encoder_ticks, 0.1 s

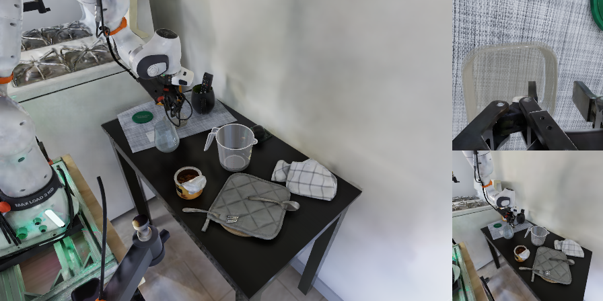R joints 15 28 7 -127 21 159 3, 516 238 47, 1 21 -98, 1 98 21, 36. Camera 86 -670 691, 47 59 -66, 78 -63 -1
2221,2365,2133,606,2282,3854,2087,36

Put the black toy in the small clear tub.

2235,2244,2091,586,2236,3752,2123,74
